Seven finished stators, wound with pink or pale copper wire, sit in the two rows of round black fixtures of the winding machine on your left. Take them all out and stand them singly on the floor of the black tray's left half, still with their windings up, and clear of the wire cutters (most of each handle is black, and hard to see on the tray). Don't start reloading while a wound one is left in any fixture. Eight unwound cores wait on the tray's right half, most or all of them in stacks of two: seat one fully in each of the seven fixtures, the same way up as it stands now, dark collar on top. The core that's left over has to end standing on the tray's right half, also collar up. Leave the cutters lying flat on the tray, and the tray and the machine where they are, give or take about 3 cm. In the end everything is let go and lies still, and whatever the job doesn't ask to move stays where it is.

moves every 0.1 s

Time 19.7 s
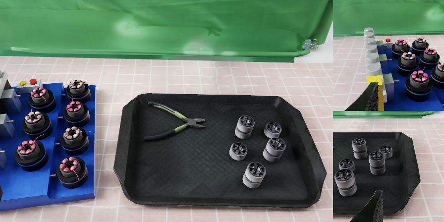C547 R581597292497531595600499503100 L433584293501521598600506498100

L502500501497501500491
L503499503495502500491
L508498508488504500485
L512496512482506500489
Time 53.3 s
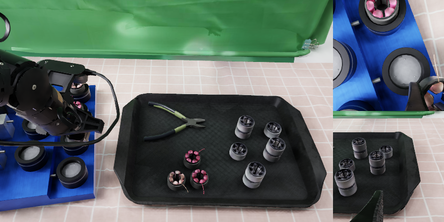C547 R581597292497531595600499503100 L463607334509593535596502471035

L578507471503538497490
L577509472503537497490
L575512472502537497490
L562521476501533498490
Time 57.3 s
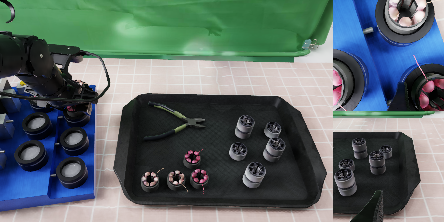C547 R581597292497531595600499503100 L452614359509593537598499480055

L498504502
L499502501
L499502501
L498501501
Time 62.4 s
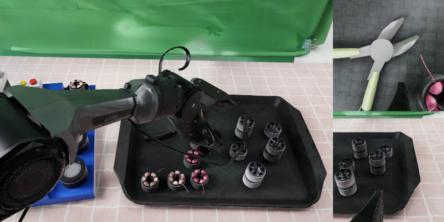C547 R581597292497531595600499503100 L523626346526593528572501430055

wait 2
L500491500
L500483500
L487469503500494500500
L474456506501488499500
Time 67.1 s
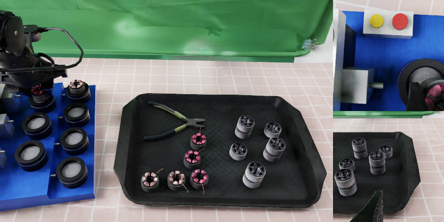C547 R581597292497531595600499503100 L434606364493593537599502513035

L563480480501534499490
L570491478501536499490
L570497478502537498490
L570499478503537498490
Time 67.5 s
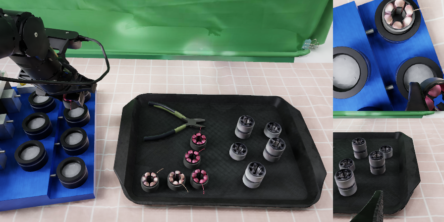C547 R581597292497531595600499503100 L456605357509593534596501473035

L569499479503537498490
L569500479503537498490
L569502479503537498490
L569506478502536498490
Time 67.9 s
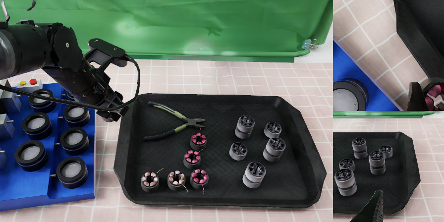C547 R581597292497531595600499503100 L478607349524593528577500436035

L569510478501536498490
L568512478501536498490
L568511479501536498490
L557516481501534498490
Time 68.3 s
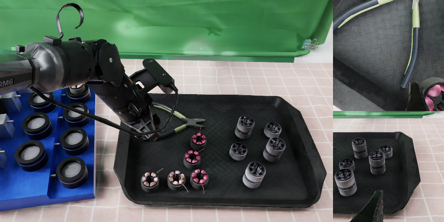C547 R581597292497531595600499503100 L499613342533593517546500411035

L547522484500532498490
L528526490500525498490
L516527495500519498490
L509519498500511498490
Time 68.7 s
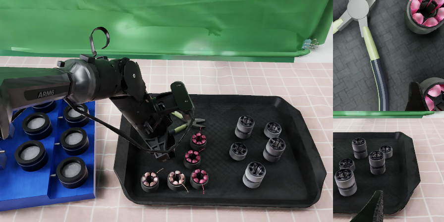C547 R581597292497531595600499503100 L507624338537593506519499402035

L507512501500505497490
L505503503
L504500503
L502500503500500499516
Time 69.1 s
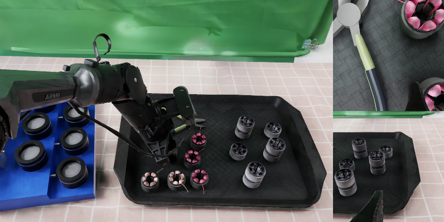C547 R581597292497531595600499503100 L508625338538592505516499401037

L499500503500499499516
L499500503500499499511
L500499503
L501499502
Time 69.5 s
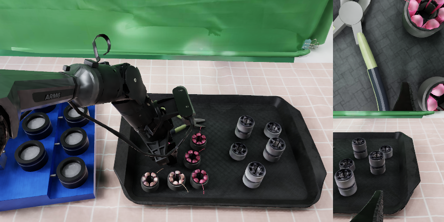C547 R581597292497531595600499503100 L508625338538592506516499401049

L501499502
L501499501
L501499501
L501499501
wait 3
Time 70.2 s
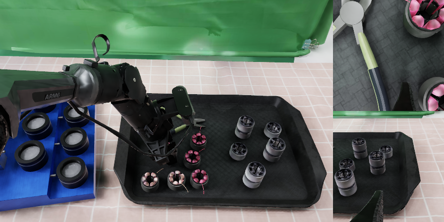C547 R581597292497531595600499503100 L508625338539592506517499401049

hold
L500491501
L500483501
L491469506500491500500
L481456512499482500500
L462456524500473500500
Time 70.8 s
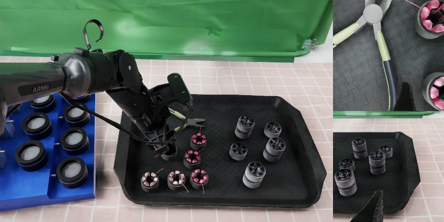C547 R581597292497531595600499503100 L507619341539592509524499403049

L448463534500468500500
L439472539500465501500
L437476540500465501500
L437477540500465501500
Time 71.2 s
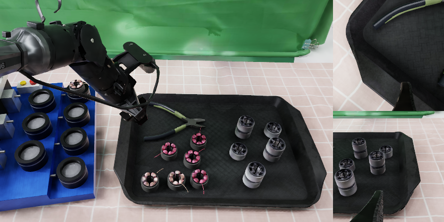C547 R581597292497531595600499503100 L486610355531592523562499422049

L436478541500465501500
L436481540500465501505
L436486540500465501505
L440497536499467501500
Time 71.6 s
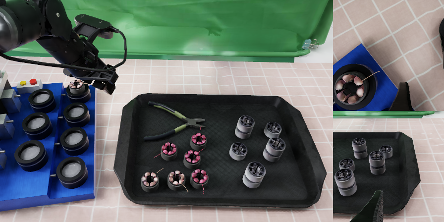C547 R581597292497531595600499503100 L467603368521592534585500448053

L444503533498469501500
L456513525498473501500
L466520519498476501500
L480525510499484501500
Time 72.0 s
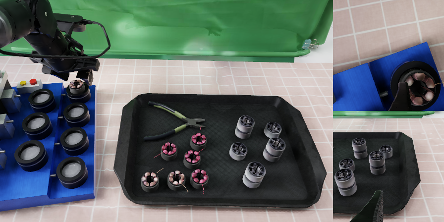C547 R581597292497531595600499503100 L451608377509593536598499480053

L490525506501492501500
L496518504502497501500
L497515502
L498509500
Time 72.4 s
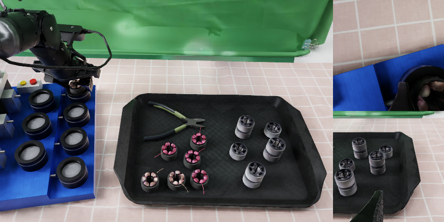C547 R581597292497531595600499503100 L450614378507592538599499484053

L498505500
L498502499
L498501499
L498502499
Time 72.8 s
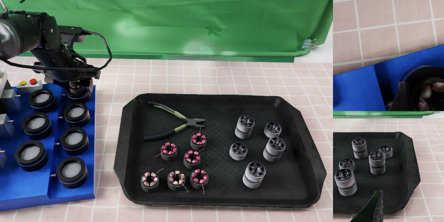C547 R581597292497531595600499503100 L450615378507592538599499484053

L498501500
L498501500
hold
hold
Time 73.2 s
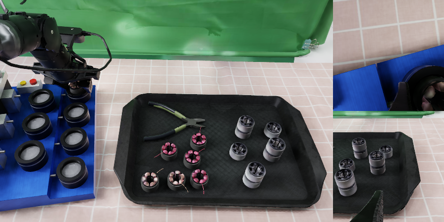C547 R581597292497531595600499503100 L449615378506592538599500484053

hold
hold
L500500499500500500474
L500500499500500500474
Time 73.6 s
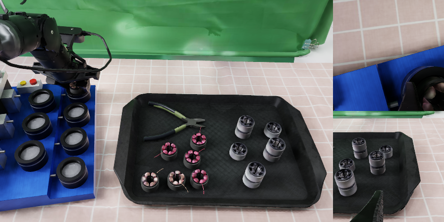C547 R581597292497531595600499503100 L449615379506592538599500484039

L500500499499500500485
L501500499499500500492
L501500499499500500492
L501500499499500500492
L501492499
L501484499
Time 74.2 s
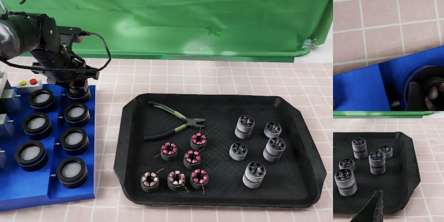C547 R581597292497531595600499503100 L449615379506592538599500485036

L511474489500504500490
L522467479501508500490
L542472462501513500490
L557481450501516500490
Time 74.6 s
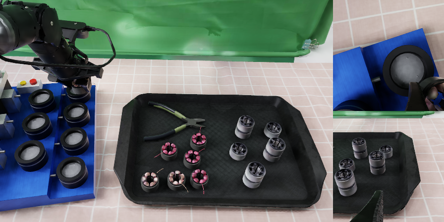C547 R581597292497531595600499503100 L456608370508593535597500477035

L565492444502518499490
L567498445503518499490
L565502448504517498490
L564504449504517498490
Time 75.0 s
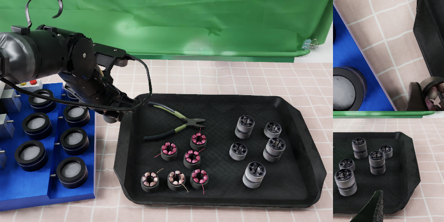C547 R581597292497531595600499503100 L477610350515594531591500458035

L559506453505516498490
L556507456505515498490
L543514468505512498490
L533521478504511498490
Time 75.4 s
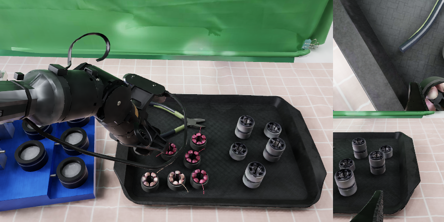C547 R581597292497531595600499503100 L493616335520593530583500444035

L519524491504508498490
L511526498503507498490
L506522501502505498490
L505515502502503498490
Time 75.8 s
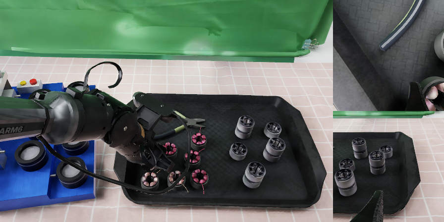C547 R581597292497531595600499503100 L496624333522593529579500439035

L504507503502501498490
L504501504
L502499505502500499521
L500499505502500499521
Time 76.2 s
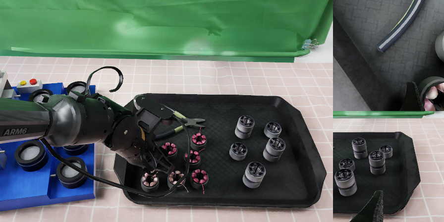C547 R581597292497531595600499503100 L496625333523593529579500438041

L500499505502500499515
L501499504
L501500504
L501500504
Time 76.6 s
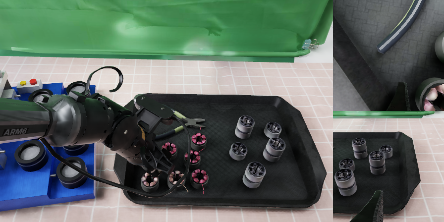C547 R581597292497531595600499503100 L496625333523593530579500438055

L501500504
L500500503
hold
hold
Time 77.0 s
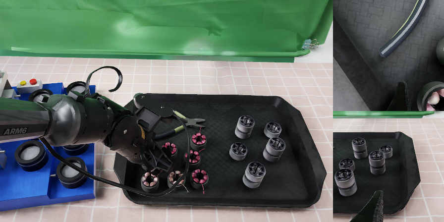C547 R581597292497531595600499503100 L497625334524592531579500438055

hold
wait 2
L500492499
L500483499
L513468496500504500500
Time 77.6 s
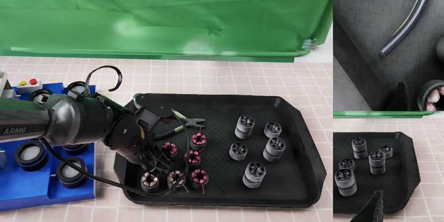C547 R581597292497531595600499503100 L496624334523592530579501438055

L527454494501508499500
L552454489501512498500
L572462481501515498500
L583473476501516499500
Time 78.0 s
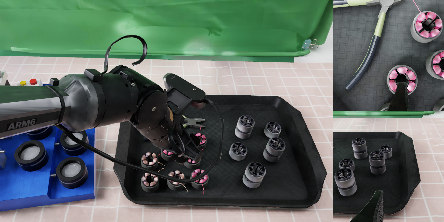C547 R581597292497531595600499503100 L514611332530591529570501428055

L585483474500516500500
L577490476499514501495
L570493478500513501495
L555499482500510501500
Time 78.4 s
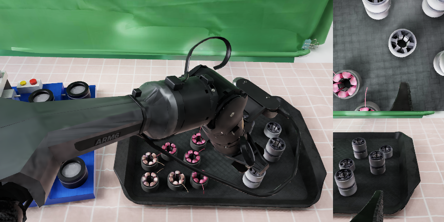C547 R581597292497531595600499503100 L540608325535591524557500418052

L544504485500508500500
L526509490500505501500
L513511494
L505506496
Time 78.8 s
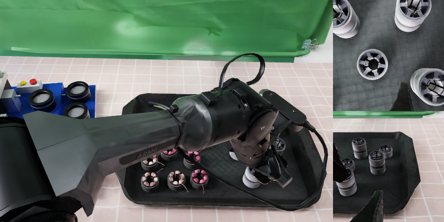C547 R581597292497531595600499503100 L548613323535591522553500415051

L504500497
L504496497
L504495498
L504495498
L504495498
L503496498
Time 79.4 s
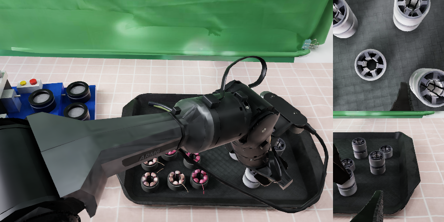C547 R581597292497531595600499503100 L548613323535591522552501415051

L502497498
L501498499
L501498500
L500498501
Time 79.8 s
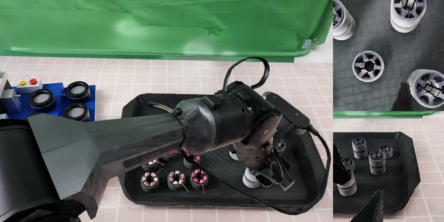C547 R581597292497531595600499503100 L549613322535591522552501414051

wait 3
L500505501
L501510501
L502515502
L502520502
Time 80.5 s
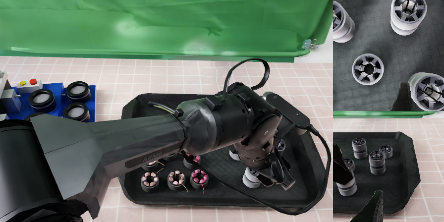C547 R581597292497531595600499503100 L550613323536591523552501415051

L501519502
L499517501
L498512500
L498509500
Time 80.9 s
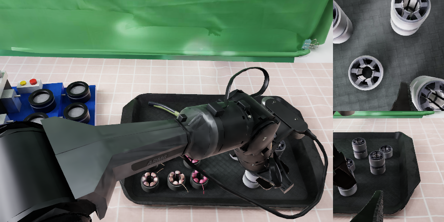C547 R581597292497531595600499503100 L550616323536590523552501414051

L498508500
L498508500
L498508500
L498508500
L498506500
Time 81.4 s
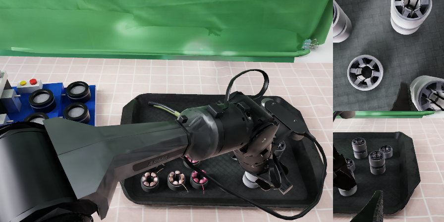C547 R581597292497531595600499503100 L550618323536591523552501414051

L498504500
L499502500
hold
hold
hold
